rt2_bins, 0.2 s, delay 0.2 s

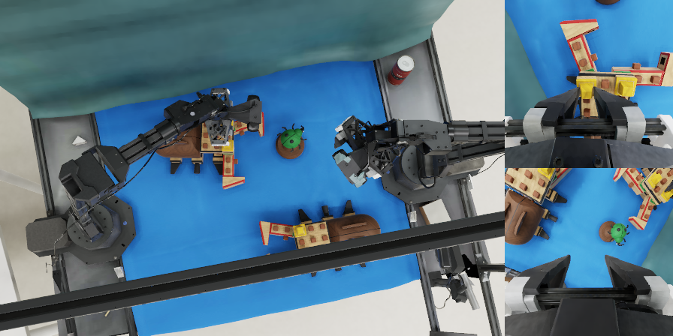R 31 -226 272, 7 33 -94, 85 48 23, 55. L 211 52 132, 9 -17 -98, -97 19 -12, 20. Camera -193 47 1399, 20 -3 -98, -18 -98 0

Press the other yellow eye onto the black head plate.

0 128 128 128 127 128 128 46 128 127 128 137 134 129 255
